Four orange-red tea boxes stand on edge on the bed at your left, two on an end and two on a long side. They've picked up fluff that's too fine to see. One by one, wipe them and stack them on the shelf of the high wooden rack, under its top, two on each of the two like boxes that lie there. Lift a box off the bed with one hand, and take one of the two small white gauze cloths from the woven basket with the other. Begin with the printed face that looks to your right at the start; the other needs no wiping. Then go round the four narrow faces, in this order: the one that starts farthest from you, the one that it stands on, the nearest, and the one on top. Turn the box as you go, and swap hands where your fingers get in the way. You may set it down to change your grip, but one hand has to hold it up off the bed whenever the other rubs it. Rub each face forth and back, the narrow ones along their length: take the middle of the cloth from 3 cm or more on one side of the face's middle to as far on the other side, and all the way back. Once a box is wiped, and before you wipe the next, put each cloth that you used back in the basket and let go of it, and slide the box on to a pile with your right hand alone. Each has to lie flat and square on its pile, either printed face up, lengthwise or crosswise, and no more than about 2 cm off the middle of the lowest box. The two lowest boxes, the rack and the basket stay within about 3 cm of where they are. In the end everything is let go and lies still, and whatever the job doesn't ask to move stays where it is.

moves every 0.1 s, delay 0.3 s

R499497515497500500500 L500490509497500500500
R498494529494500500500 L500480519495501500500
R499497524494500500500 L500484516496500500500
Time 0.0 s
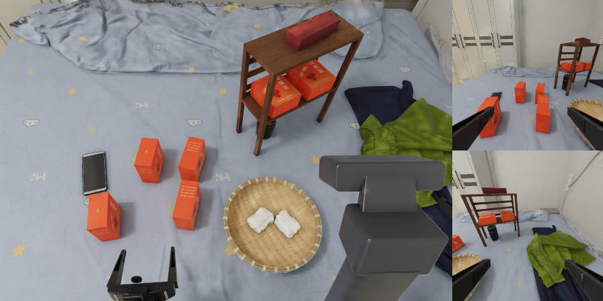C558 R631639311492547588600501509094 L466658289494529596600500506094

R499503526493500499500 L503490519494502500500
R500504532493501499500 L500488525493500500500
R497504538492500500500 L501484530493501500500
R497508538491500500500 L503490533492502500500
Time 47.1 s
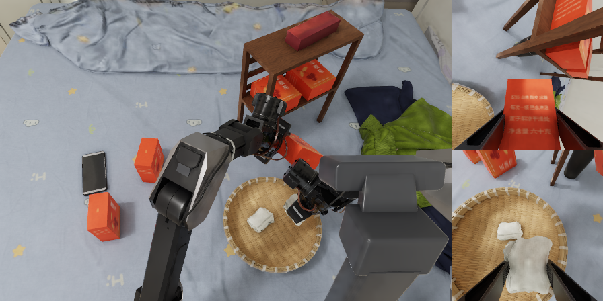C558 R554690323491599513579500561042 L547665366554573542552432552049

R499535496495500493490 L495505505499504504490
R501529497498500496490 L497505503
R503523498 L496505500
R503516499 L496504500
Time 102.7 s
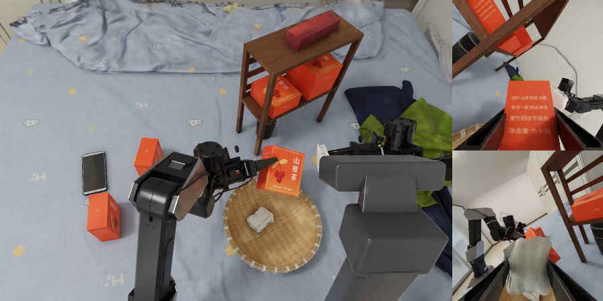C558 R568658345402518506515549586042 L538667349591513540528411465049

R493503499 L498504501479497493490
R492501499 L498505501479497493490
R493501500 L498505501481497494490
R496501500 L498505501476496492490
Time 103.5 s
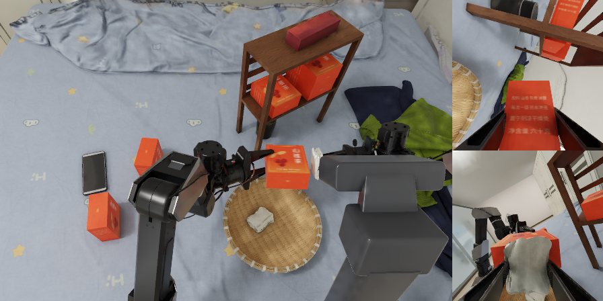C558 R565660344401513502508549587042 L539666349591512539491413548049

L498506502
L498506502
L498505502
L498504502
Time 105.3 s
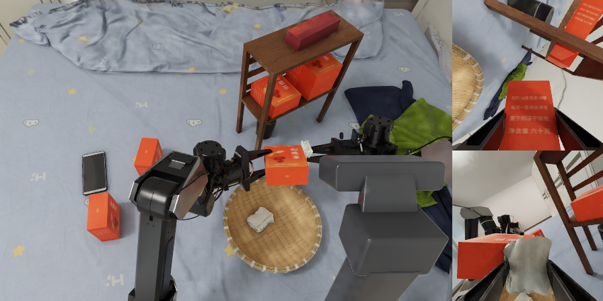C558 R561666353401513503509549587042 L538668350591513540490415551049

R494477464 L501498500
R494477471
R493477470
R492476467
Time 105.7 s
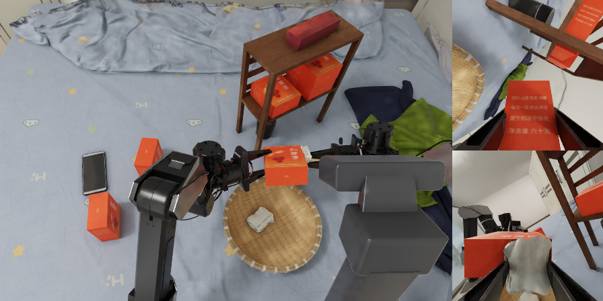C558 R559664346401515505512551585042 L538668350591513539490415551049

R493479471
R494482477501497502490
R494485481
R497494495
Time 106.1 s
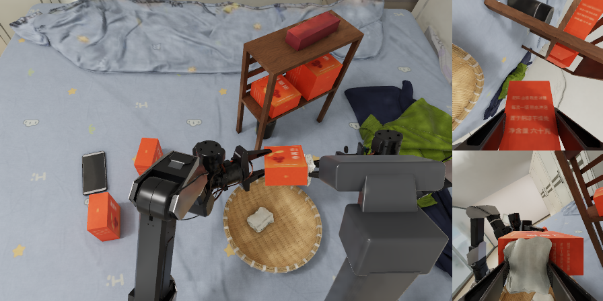C558 R558658336401515505512551585042 L538667349591513539490415551049

R499502509502498501490
R502512524
R504518532 L501500497
R504518528 L502499496
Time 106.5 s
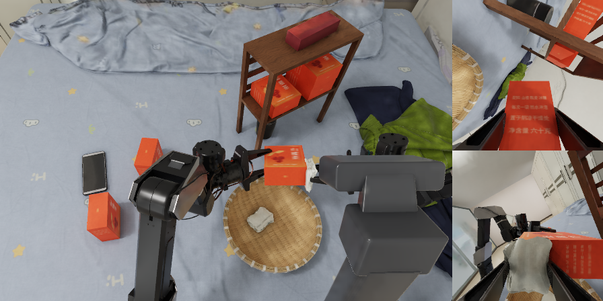C558 R557655334401513503510551586042 L537667350591513541489415551049

R504520528 L502498496
R504522529 L501498498
R504521528 L501498499
R503519521 L501498499
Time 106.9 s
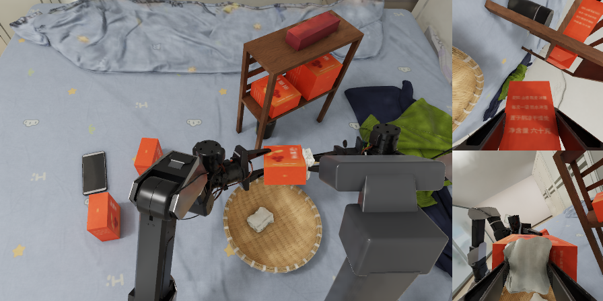C558 R559660345401513503509549587042 L537668350591513540490415552049

R502516517 L501498499
R506511511 L500498499
R508506503 L500498500
R513500496 L499499502
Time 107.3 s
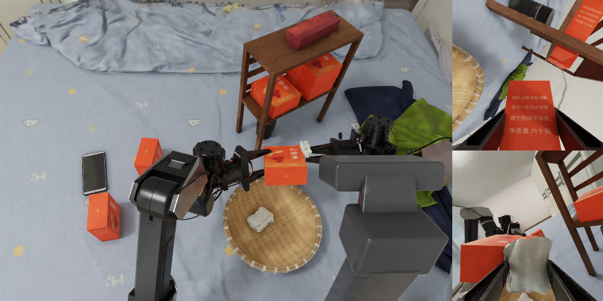C558 R560665354401513504510549587042 L538668350591514540490415552049

R518495493 L497501503
R518490486500503497490 L496504500498492503490
R516483482501507494490 L496506497497486505490
R513478474502509491490 L499506489495485506490
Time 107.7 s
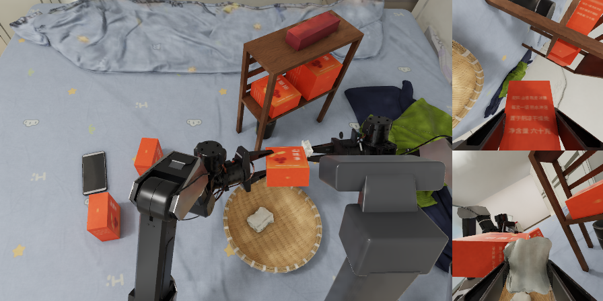C558 R564668354401514503510551586042 L539667349592512538490415551049

R510475471503510489490 L500505486495484506490
R506474467504511488490 L500505486495484506490
R504474467504512487490 L500505485495484506490
R500477466504512487490 L500505486495484506490
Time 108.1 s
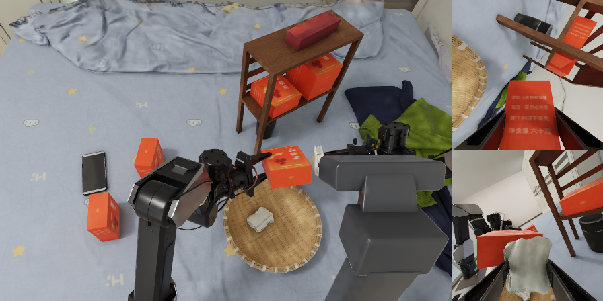C558 R569664346405527516528548583042 L538669347579522557485416553049

R496479468505512488490 L500505486495484506490
R491484469504511489490 L500506486495484506490
R488487471503511489490 L500506485495484506490
R485492474503510489490 L501506486495485505490
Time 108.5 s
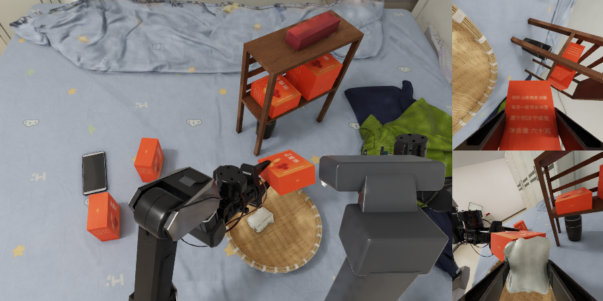C558 R570658336419545537554535577042 L537672342561533573479418554049

R484495478503507491490 L501505488496488505490
R488498485501503495490 L501504493497493503490
R489501490500503496490 L502501498
R491502495501505496490 L499501502
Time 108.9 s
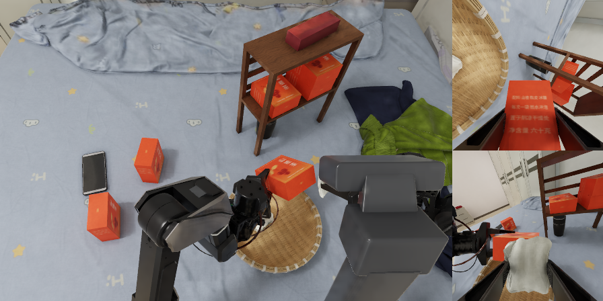C558 R567656328434554551570522567042 L537673338543541581474420554049

R489504493500502496490 L498501502
R493504495 L498501502
R495504499 L498501502
R496505503 L498501502
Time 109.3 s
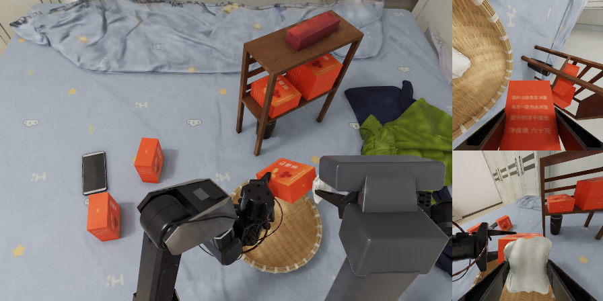C558 R563656325441557557577517562042 L538674336540542581474420555049

R496505505 L498501501
R495505505
R496505504
R498503502
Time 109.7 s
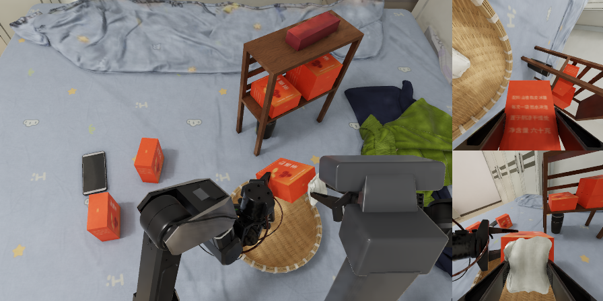C558 R561657325441558556576516563042 L537674336539543582473420554049

hold
hold
hold
R487501496
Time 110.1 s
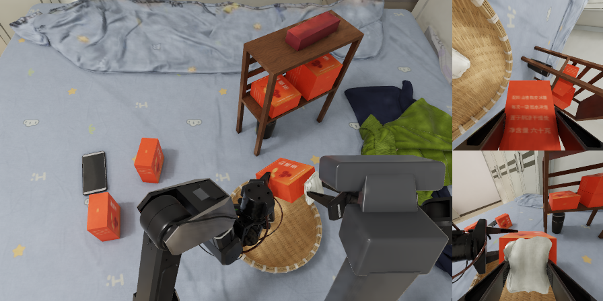C558 R560658326441558556576517562042 L537674336539543582473420554049

R474503492501501499490
R468506489
R469508489
R479507495
R487506499
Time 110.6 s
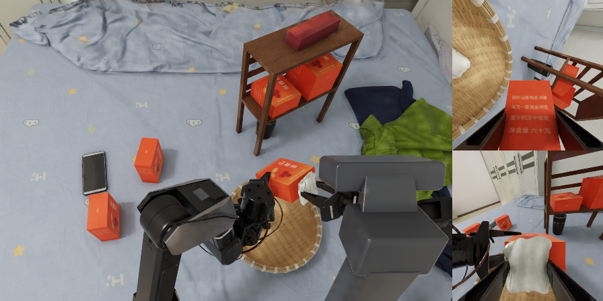C558 R553659324443558558577515561042 L537674336539543582473420554049

R502505506
R513506512
R524506520
R532507524 L503498499
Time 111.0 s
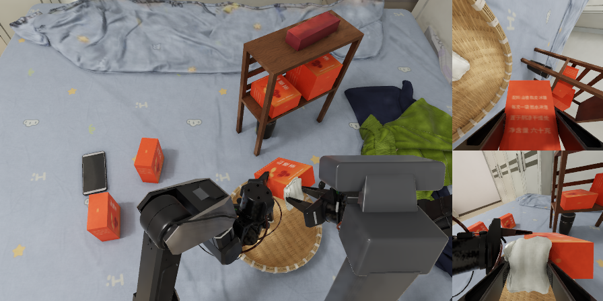C558 R547660323442558557577516562042 L536674337538543582473420554049

R526504520 L503498499
R525504520 L503498499
R527505522 L503498499
R523504517 L502498499
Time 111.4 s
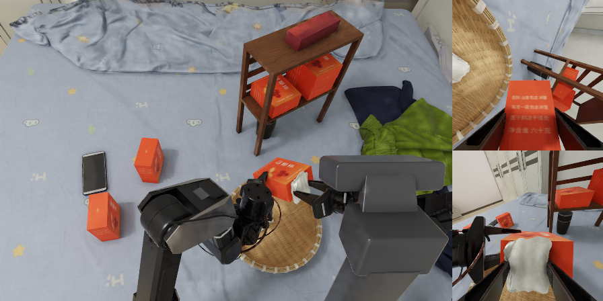C558 R556663330442558556576516563042 L536675337537543582473420554049

R517502512 L502498500
R513501510
R503500502
R491497492
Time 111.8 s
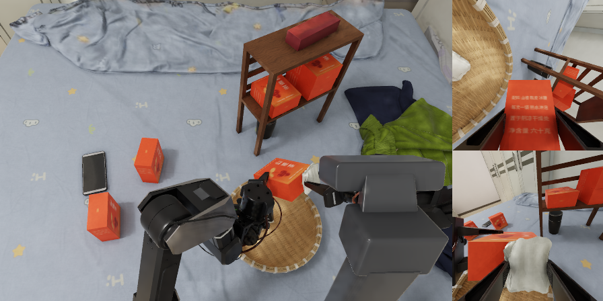C558 R562665336441558556576516563042 L537674337538543582473420554049

R478494482
R470493476
R476496481
R476497480499497500490
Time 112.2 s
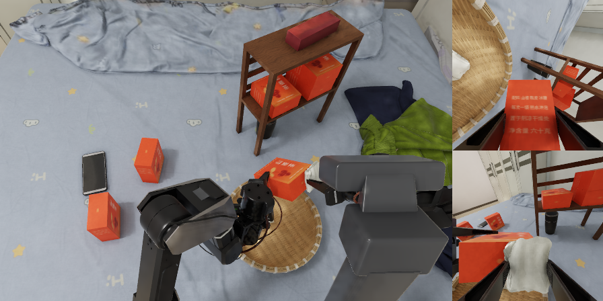C558 R561664335444558559579514560042 L537674337538543582473420554049

R473496478
R475497480
R481499484
R484500486
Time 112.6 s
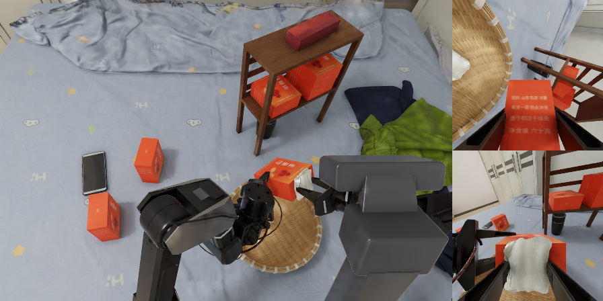C558 R552661327444558559579514560042 L537674337538543582473420554049

R491498488
R499497490
R509494492
R516490492 L498502500
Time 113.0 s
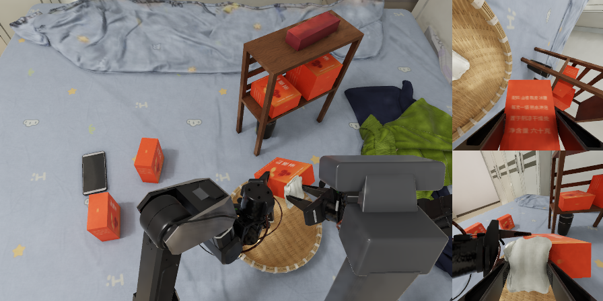C558 R547660322443558558578515561042 L537674337539543582473420554049

R519494492497500498490 L498504507499503504490
R518501493494500495490 L499505513499507507490
R516510494491500491490 L500499522499509509490
R513514496490500489490 L503493525498510510490
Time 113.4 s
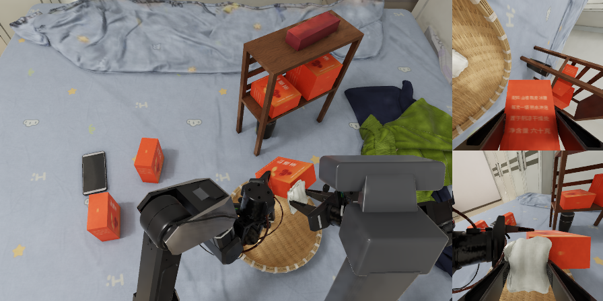C558 R551659319443561556577515562042 L539674337541544580476421556049

R510519499489499488490 L504488528499512510490
R507524500487499487490 L504486530499513510490
R504531503486500485490 L503487532498513511490
R501534506486499484490 L504487533498513511490
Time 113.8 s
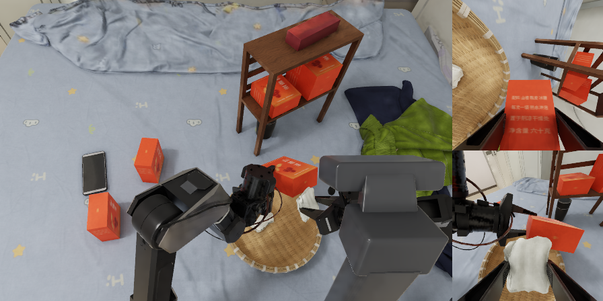C558 R557664317453575546578512561042 L541674344548553570499421561049

R499537508486499484490 L504489533499513510490
R497539509486500483490 L504492531498514511490
R495540508486500483490 L502495529497515512490
R493540507486499483490 L503495528498515511490
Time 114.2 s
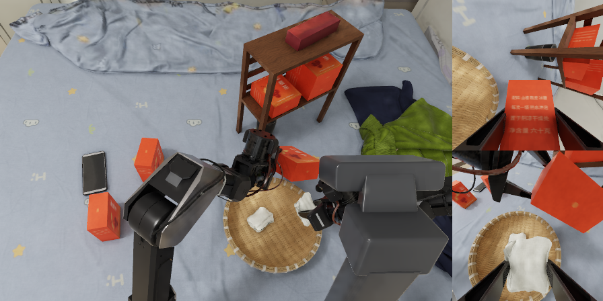C558 R558676319470590530579507561042 L544669355554563556525424560049

R492540505486499484490 L501498525499513510490
R491540504487500485490 L501501521498512509490
R492541502490500487490 L499504516498510508490
R493540500492499489490 L499504514499508507490
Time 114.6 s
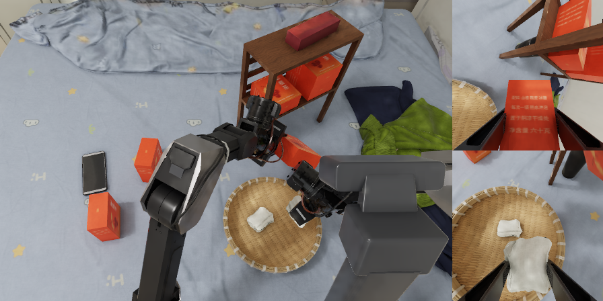C558 R555689322491599513579500561042 L545665364555572542550431553049

R497526498495499493490 L498506508498504504490
R499522498497500497490 L499506505
R502521499 L497507501
R502520501 L496504500
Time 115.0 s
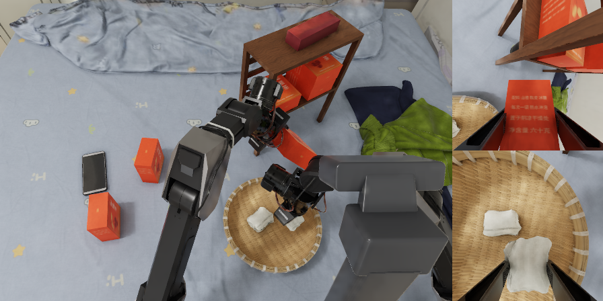C558 R553702322505600503579494562042 L546664369553577535561436547049

R504517498 L496502500
R503514498 L496502500
R502511499 L497501500
R502510499 L498501499
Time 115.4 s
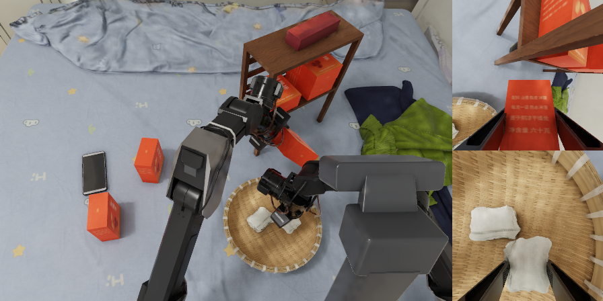C558 R553708323505600502579495561042 L546666369553577534561437548049

R502509498
R502509498
R502509499
R502508499
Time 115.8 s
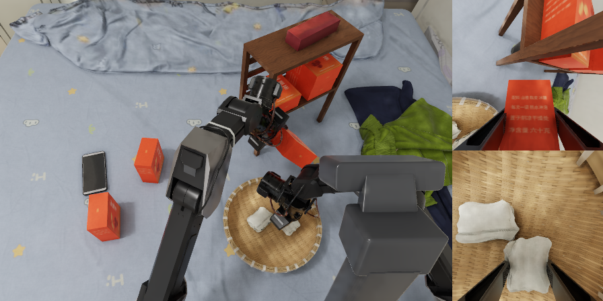C558 R553711323505600502579495561042 L545666369553578534561438548049

R501505499
R501503499
hold
hold
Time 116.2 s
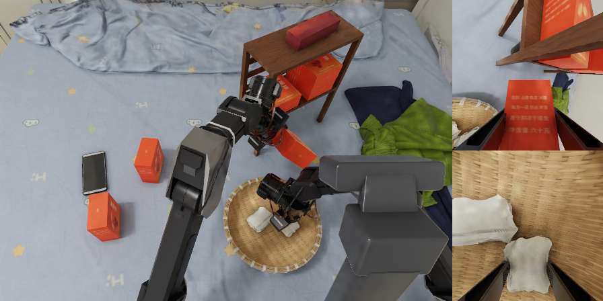C558 R553714322505600502579494561042 L545666369553578534561437548049

hold
R501500499500499500521
R500500500500500500522
R501500499500500500517
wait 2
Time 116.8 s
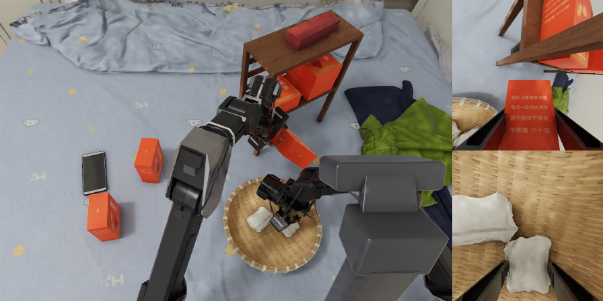C558 R553715322505600502579495561052 L545666369553578534561437548049

hold
hold
R499491500
R499482500
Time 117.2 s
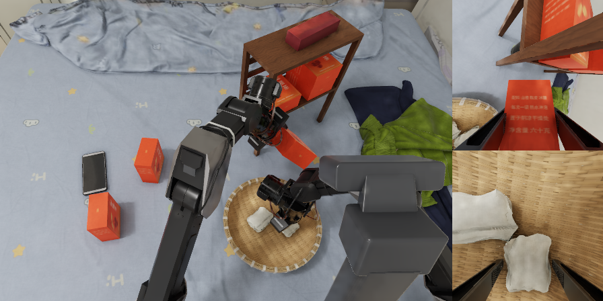C558 R554715322506600502579494561062 L545666369553578534561437548049

R497469501
R495460502
R495470502
R497474504504499504520
R500473504506498505520
